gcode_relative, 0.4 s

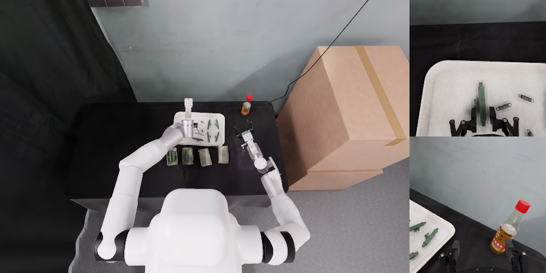R 598 -234 118, 95 30 -10, 32 -88 35, 71. L 651 56 24, 56 2 -83, 3 -100 0, 20. Camera -4 -22 1184, 45 -1 -90, 1 -100 1

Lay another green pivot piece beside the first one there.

T2 G91 G1 X0.0 Y0.6 Z-7.2 A0.4 B-0.3 C-0.1 S14.9
